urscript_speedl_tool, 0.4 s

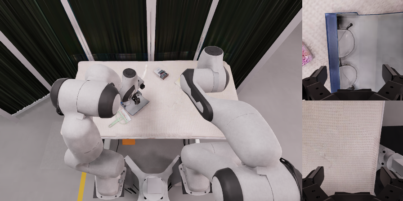R 240 826 477, 0 100 -4, 4 -4 -100, 85. L -135 1063 592, -7 99 8, 70 10 -71, 85. Camera 1122, 0 88 48, 100 0 0

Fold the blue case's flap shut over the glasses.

speedl(in_tool([0.000, 0.000, 0.000, 0.00, 0.00, 0.00]), a=5) # right
rq_move(0) # right
speedl(in_tool([0.002, 0.001, 0.001, 0.00, 0.00, 0.00]), a=5) # left
rq_move(0) # left
